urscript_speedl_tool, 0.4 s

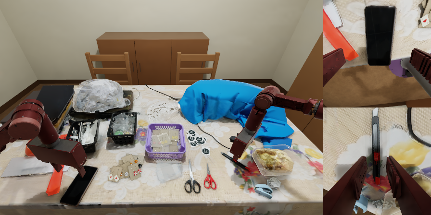R 349 598 432, 0 100 0, 71 0 70, 26. L -344 543 321, -1 100 0, 98 0 -19, 92. Base. Camera 651, 0 60 80, 100 0 0

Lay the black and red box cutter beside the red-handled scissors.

speedl(in_tool([-0.006, 0.005, 0.084, 0.00, -0.01, 0.01]), a=5) # right
rq_move(182) # right
speedl(in_tool([0.000, 0.000, 0.000, 0.00, 0.00, 0.00]), a=5) # left
rq_move(0) # left
set_base([0.000, 0.000, 0.000])
